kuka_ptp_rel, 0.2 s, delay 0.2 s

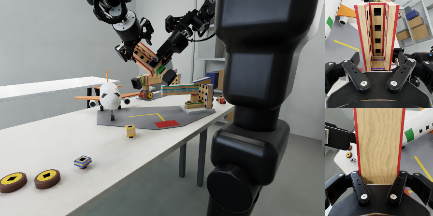R joints 104 -19 -23 105 -35 -5 -15, 354 67 241, 35 66 -67, 57 -71 -41, 64. L joints -114 52 49 -106 27 -11 -20, 374 103 296, 36 -76 -54, -32 -65 69, 82. Camera -131 587 296, 62 -73 -29, -77 -64 0

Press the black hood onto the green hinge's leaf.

R: GRIP(25.0)
L: PTP_REL {A1 0.60, A2 -1.01, A3 -0.39, A4 0.37, A5 -0.46, A6 0.59, A7 0.09}
L: GRIP(83.6)
